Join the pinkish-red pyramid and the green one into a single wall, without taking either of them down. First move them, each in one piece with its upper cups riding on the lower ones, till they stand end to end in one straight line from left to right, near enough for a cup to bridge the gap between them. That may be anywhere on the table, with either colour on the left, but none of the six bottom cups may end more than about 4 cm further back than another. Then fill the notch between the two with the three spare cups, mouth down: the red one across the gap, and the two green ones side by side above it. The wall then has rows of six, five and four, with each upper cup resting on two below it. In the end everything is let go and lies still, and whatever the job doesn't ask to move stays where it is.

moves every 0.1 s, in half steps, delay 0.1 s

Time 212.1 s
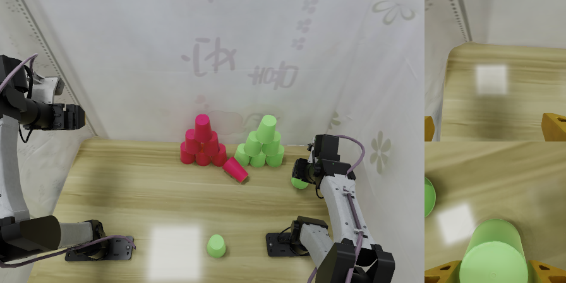C558 R578698345511590542595502470044 L399640356501586550600498502074

R507502499 L493508501
R504502499 L494506499
R504500499 L496504498
R504500499
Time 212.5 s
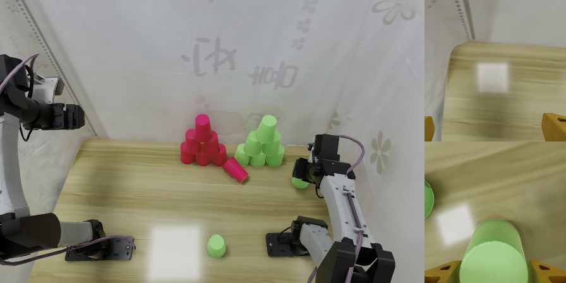C558 R578698345512590542595502469044 L398641357499587549600499503074

hold
hold
hold
hold
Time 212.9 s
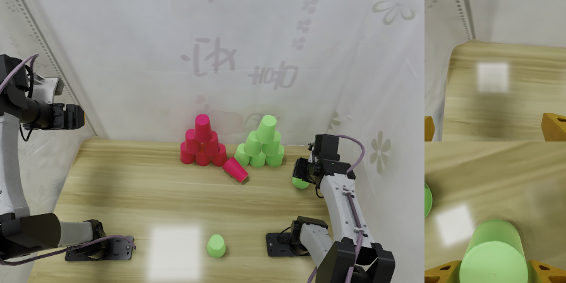C558 R579698345513590542595501468044 L398641357499587549600499504074

hold
hold
hold
hold
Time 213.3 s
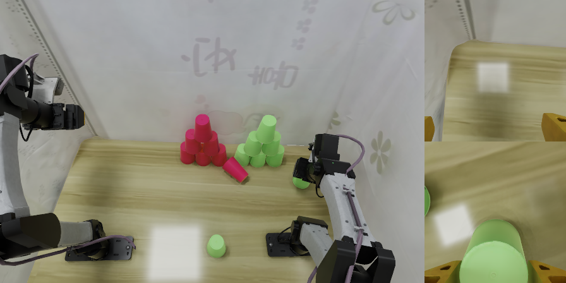C558 R579698345513590542595501468044 L398641357499587549600499504074

hold
R499500498500500500522
R499502498500500500522
R497498503503498500511
R495498504
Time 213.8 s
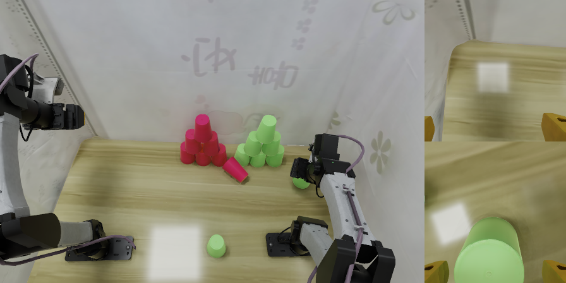C558 R579699344515590540595499467065 L398641357499587549600499504074

R494498502
R494498502
R495480504516498500500
R497462503526500497500
R486438496540490496500
R477428491546482493500
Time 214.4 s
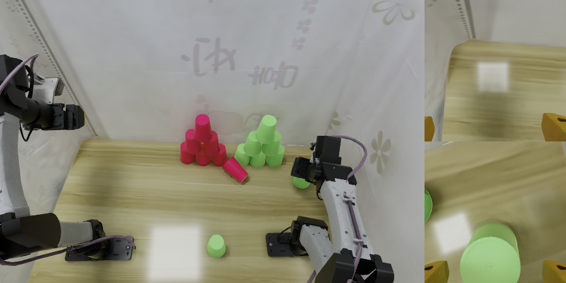C558 R580694345516585549595501467065 L398641357499587549600499504074

R441438476538450492500
R410458462525420490500
R383484461514396489500
R367500464508382488500
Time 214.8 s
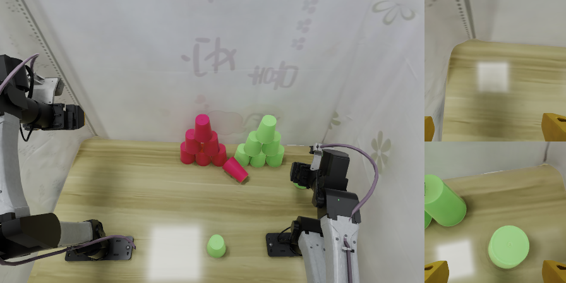C558 R572683340507571570599501489065 L398641357499587549600499504074

R355522471506376492506
R350536475506374498506
R356558491504392505500
R363572506502410509500
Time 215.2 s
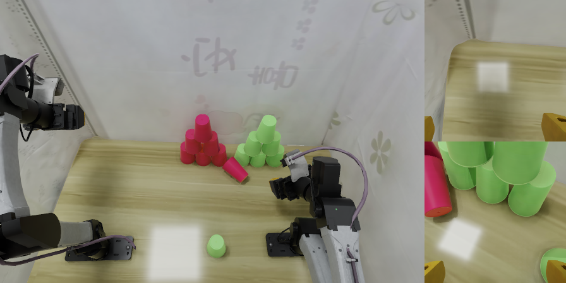C558 R552686337469569565588496547071 L398641357499587549600499504074

R392580510494442508500
R422578512488468504500
R449562513490486503500
R466554512488496502500
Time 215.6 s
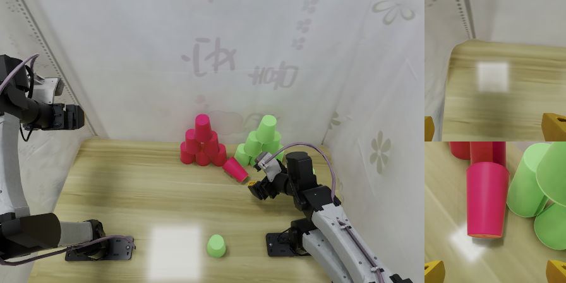C558 R534696342447566553568496573071 L398641357499587549600499504074

R484538503490502500500
R495522497492502499500
R501512494
R499506496
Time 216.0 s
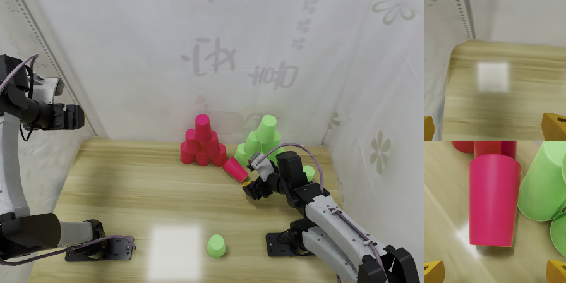C558 R531702343446568550567499574071 L398641357499587549600499504074

R499506496
R497506497
R497506497
R500506497
hold
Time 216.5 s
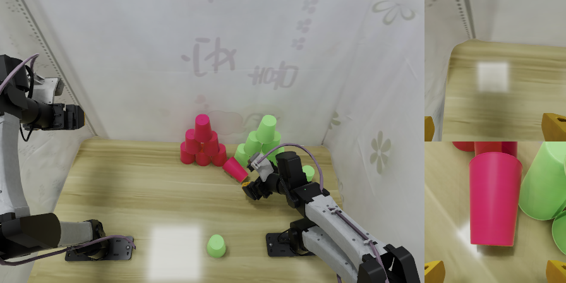C558 R531702343446569549568500574071 L398641357499587549600499504074

hold
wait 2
R489508506500506500500
R477516513501510502500
R474526516498512501500
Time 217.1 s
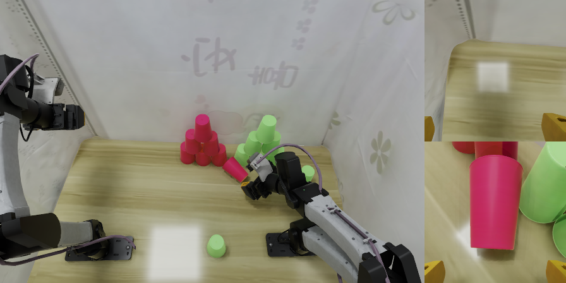C558 R529702343445567551567499574071 L398641357499587549600499504074

R481536518494514499500
R486540521493512498496
R488536523495510497500
R488534520495506497495
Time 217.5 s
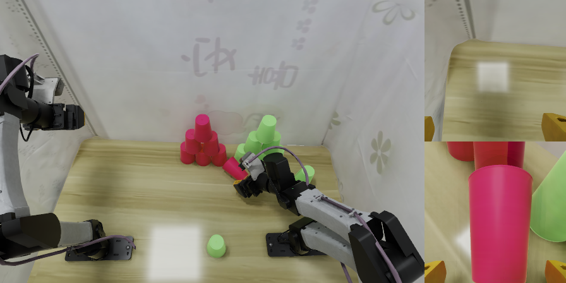C558 R525707347446567552570500572069 L398641357499587549600499504074

R487532519497504497500
R492520512
R497510505
hold
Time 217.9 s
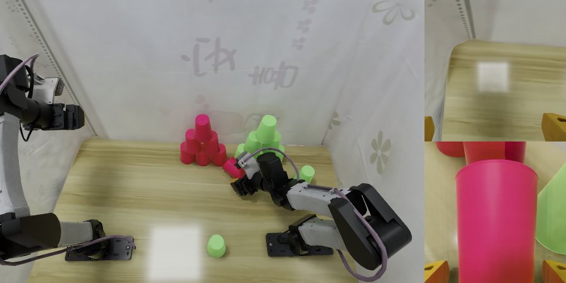C558 R523712349448568551571501571065 L398641357499587549600499504074

hold
R500498503500502500495
R498498501500502500495
R500498503500502500495
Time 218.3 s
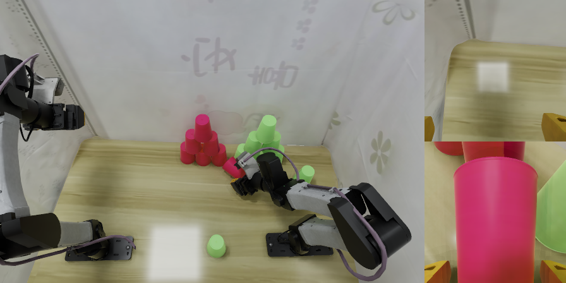C558 R523712349448568552571501570061 L398641357499587549600499504074

R500498503500500500495
R500498503500500500495
R500498503500500500495
R500498503500500500495
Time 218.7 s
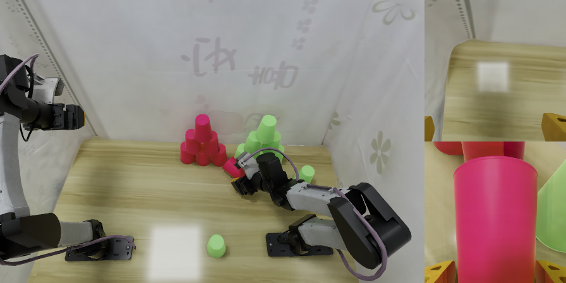C558 R523712349449568552571501570054 L398641357499587549600499504074

R498498504500500500495
R498496504500500500495
R498496504503500500495
R498494504503500500495
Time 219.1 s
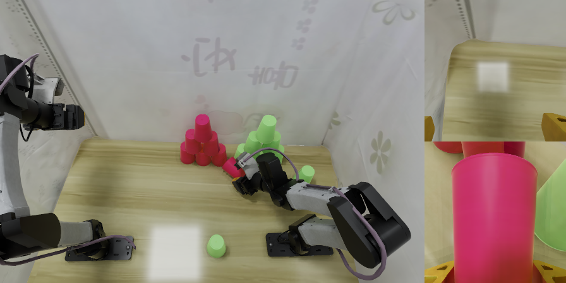C558 R523713349449569551571501570047 L398641357499587549600499504074

R498494504503500500495
R498494504503500500495
R505478496501500502508
R511464488
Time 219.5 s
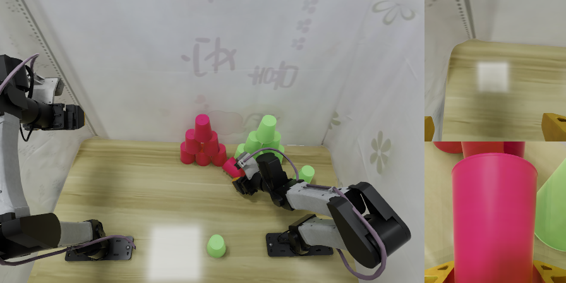C558 R523713349449569551571501570047 L398641357499587549600499504074

R519448482
R520436484508500504500
R521432485509500505500
R520432484509498505500
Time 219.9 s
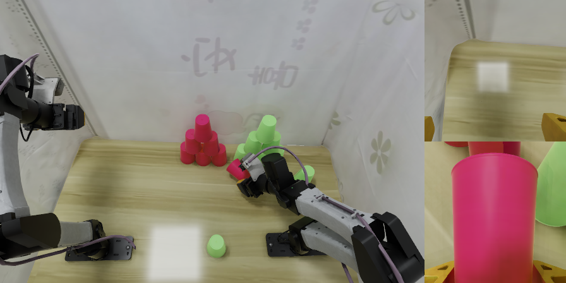C558 R527707344451571550573501569047 L398641357499587549600499504074

R519426476512488493500
R520420468515480480500
R517414470522466454500
R518414478527456432500
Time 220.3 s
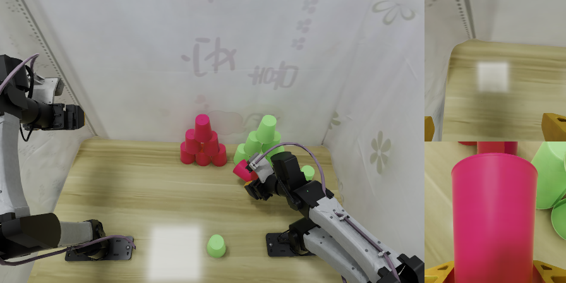C558 R532696338454575548569496572047 L398641357499587549600499504074

R514430489526450414500
R516448500522452407500
R516466507517454401500
R516470510517454401500
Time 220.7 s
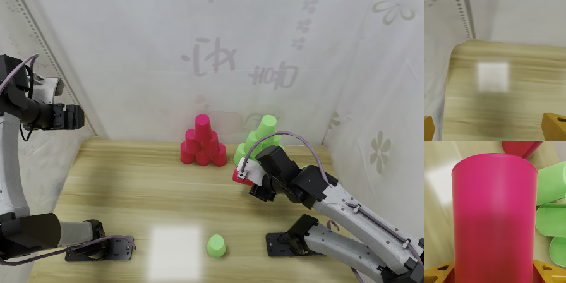C558 R532686332475587542537469587047 L398641357499587549600499504074

R511472514514454403500
R507474515510454404500
R500478513503454405500
R496484511498456406500
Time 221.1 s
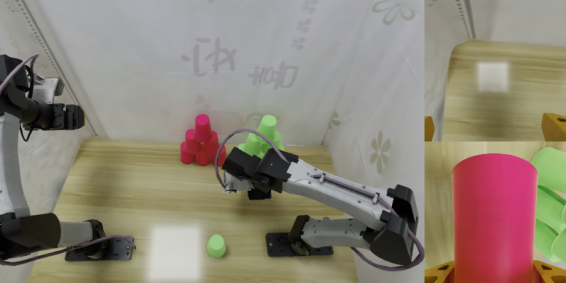C558 R533683331515591539491462592047 L398641357499587549600499504074

R491494508491458407500
R489504506487462408500
R490524503485472422500
R491540502485480437500
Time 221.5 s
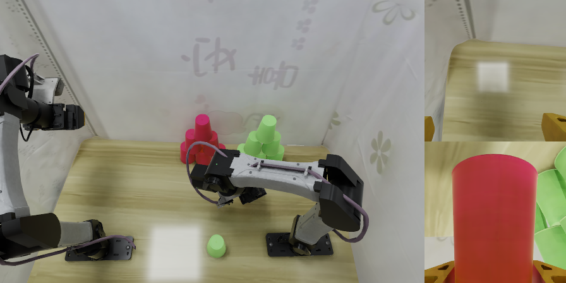C558 R532684330553576538456486589047 L398641357499587549600499504074

R497550503492488465500
R500556503496492483500
R504546502499494493500
R516538497497494487500
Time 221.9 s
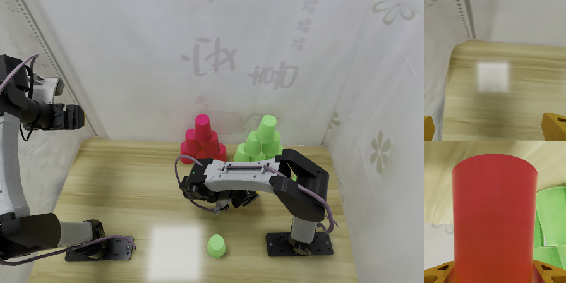C558 R529692331562569538451496587047 L398641357499587549600499504074

R517524496497494487500
R516514497497494487500
R516510497498494488500
R515508496497496490500
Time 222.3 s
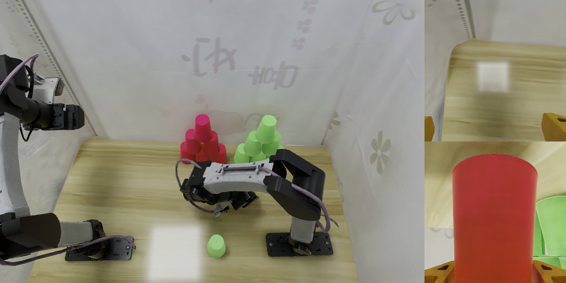C558 R530695331563568538451496587047 L398641357499587549600499504074

R515508496497496490500
R515508496497496490500
R512506498497496490500
R507504499498496494500
hold
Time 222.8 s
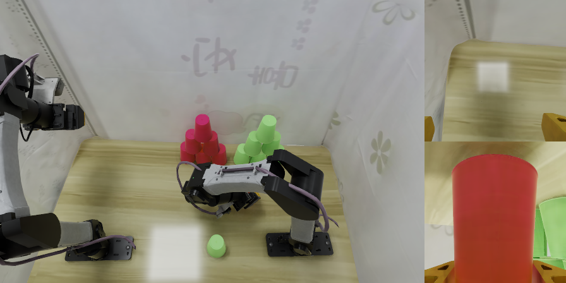C558 R531696330565566538450499586047 L398641357499587549600499504074

hold
hold
hold
R501510502
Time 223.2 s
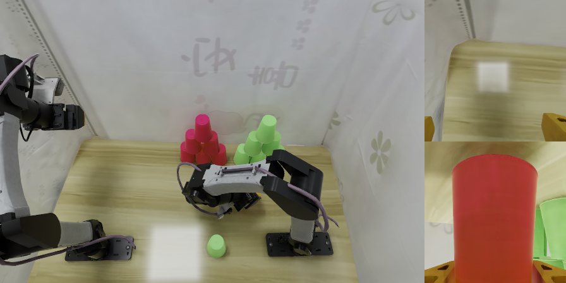C558 R532696330565565539449500586047 L398641357499587549600499504074

R504518505
R504522505
R504522505
R503518503
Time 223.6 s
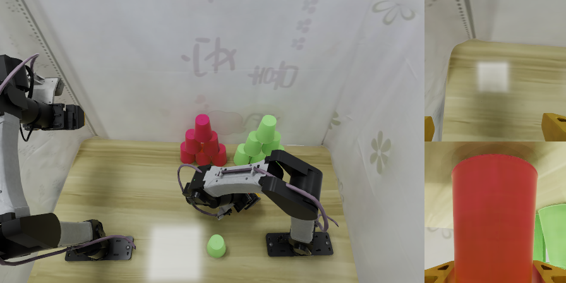C558 R531699331564566539448499585047 L398641357499587549600499504074

R503514500
R503508500
R504504502
R503502503
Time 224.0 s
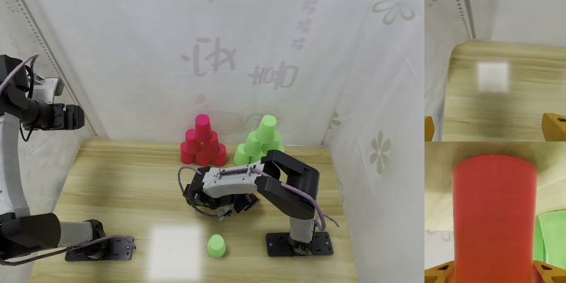C558 R531701331564566539448500585047 L398641357499587549600499504074

R503502503
hold
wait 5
R500500500500500500531
R500500500500500500531
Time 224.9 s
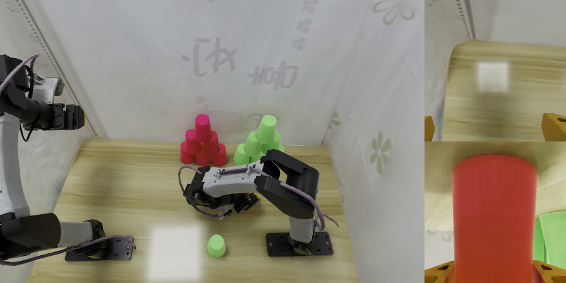C558 R532701331565566539448500585054 L398641357499587548600499504074

R500500500500500500515
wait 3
R500484500505500509500
R502466499509500521500
R503444497515500537500
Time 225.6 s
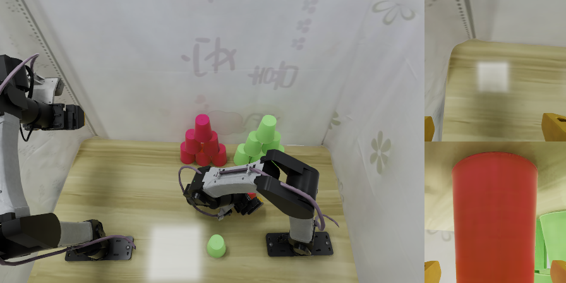C558 R532701331564566539448500585077 L398641357499587548600499504074

R503424497519500549500
R506410498514504558500
R510404497505506560500
R511394494480510568500
